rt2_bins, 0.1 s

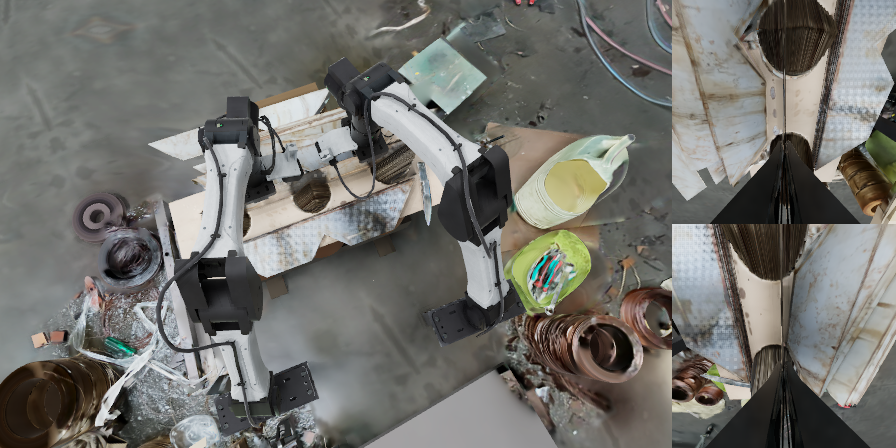R 413 -130 103, 0 1 -100, 100 2 0, 5. L 413 110 101, 0 0 -100, -100 -1 0, 5. Camera 81 58 892, 25 -9 -96, -36 -93 0

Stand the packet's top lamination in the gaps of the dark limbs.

0 129 128 129 128 128 128 211 128 128 129 128 128 128 211
